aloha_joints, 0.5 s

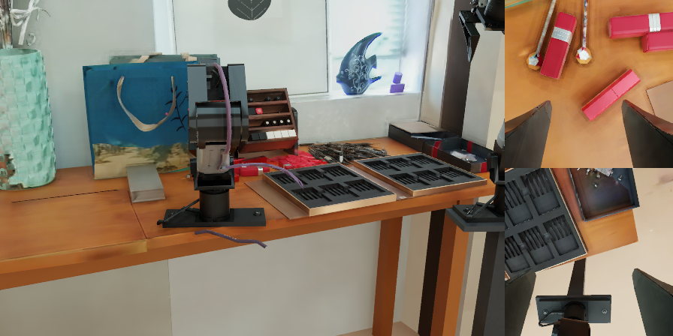R joints -12 85 110 -87 -6 -9, 273 -354 304, 48 0 -87, -2 -100 -1, 87. L joints 5 32 21 -30 3 2, 208 319 78, 75 1 -66, 2 -100 1, 62. Camera -1015 268 444, 95 -3 -31, -4 -100 0
[0.080, 0.566, 0.370, -0.526, 0.055, 0.030, 0.71, -0.205, 1.476, 1.922, -1.517, -0.097, -0.159, 1.00]

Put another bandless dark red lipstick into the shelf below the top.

[0.460, 0.747, 0.432, -0.650, 0.749, 0.717, 0.54, -0.205, 1.476, 1.922, -1.517, -0.097, -0.159, 1.00]
